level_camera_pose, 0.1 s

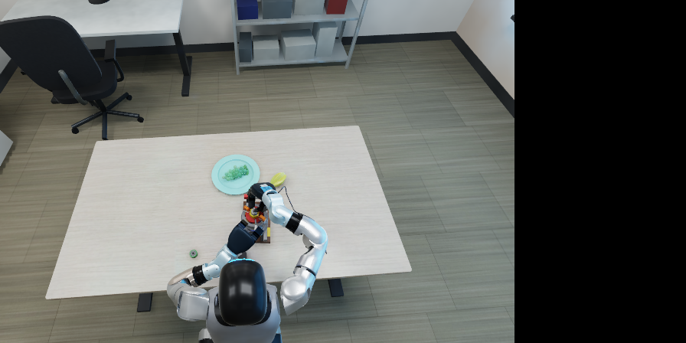R -19 979 495, -55 71 -44, -51 13 85, 9, tips -53 75 111, -48 90 118, -62 49 36. L -16 983 407, 40 60 69, 72 -68 17, 13, tips 0 71 122, 0 92 128, 42 42 54. Camera 1215, -1 83 56, 100 1 0
R495745374445571456449513585009t500500500i500500500m500500500 L496746352540560569572432517013t500500500i500500500m500500500

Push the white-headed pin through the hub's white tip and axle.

R495745374445571456449514585000 L496745354542557571569429516000
